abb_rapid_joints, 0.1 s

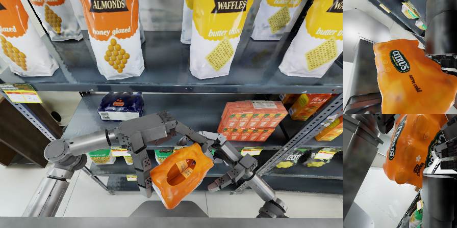R joints 97 -91 46 48 -3 58 -105, 242 -106 185, -58 79 -19, -79 -51 33, 128, tips -103 -12 161, -185 -149 142, -165 -174 143, -51 -79 41, -35 -101 41. L joints -91 -96 -79 99 -80 -62 -134, 230 2 254, -56 -30 -77, 75 -57 -33, 131, tips -101 -19 158, -179 162 129, -150 179 138, -46 83 41, -29 104 41. Torso joints 13. Base. Head 0 50. Camera 37 -2 706, 65 -1 -76, 0 -100 1
T_ROB_R: MoveAbsJ [97.2,-90.8,46.5,48.0,-3.1,58.4,-104.5], vmax, fine, tool0;
T_ROB_R: g_MoveTo 127.9;
T_ROB_R: Set_thumb [-103.3,-12.3,161.1];
T_ROB_R: Set_index [-185.3,-149.1,141.6];
T_ROB_R: Set_middle [-164.6,-173.8,142.7];
T_ROB_R: Set_ring [-50.9,-79.5,41.4];
T_ROB_R: Set_little [-34.6,-101.0,41.3];
T_ROB_L: MoveAbsJ [-90.5,-96.4,-78.8,99.0,-79.5,-61.7,-134.0], vmax, fine, tool0;
T_ROB_L: g_MoveTo 130.7;
T_ROB_L: Set_thumb [-100.6,-18.9,158.4];
T_ROB_L: Set_index [-178.9,162.1,129.4];
T_ROB_L: Set_middle [-149.9,179.0,138.4];
T_ROB_L: Set_ring [-46.5,83.4,40.9];
T_ROB_L: Set_little [-28.8,103.8,40.9];
Set_torso [13.3];
Set_base [0.0,0.0,0.0];
Set_head [0.0,50.0];

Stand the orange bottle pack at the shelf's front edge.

T_ROB_R: MoveAbsJ [95.4,-92.5,46.1,48.6,-3.6,57.8,-106.7], vmax, fine, tool0;
T_ROB_R: g_MoveTo 126.0;
T_ROB_R: Set_thumb [-103.3,-11.5,161.2];
T_ROB_R: Set_index [-185.4,-149.2,141.6];
T_ROB_R: Set_middle [-164.7,-173.9,142.6];
T_ROB_R: Set_ring [-51.0,-79.7,42.1];
T_ROB_R: Set_little [-34.7,-101.1,41.5];
T_ROB_L: g_MoveTo 100.2;
T_ROB_L: Set_thumb [-101.0,-19.0,158.5];
T_ROB_L: Set_index [-179.4,162.5,128.9];
T_ROB_L: Set_middle [-150.0,179.1,138.4];
T_ROB_L: Set_ring [-46.6,83.5,40.4];
T_ROB_L: Set_little [-29.0,104.0,40.2];
Set_head [-0.1,50.0];
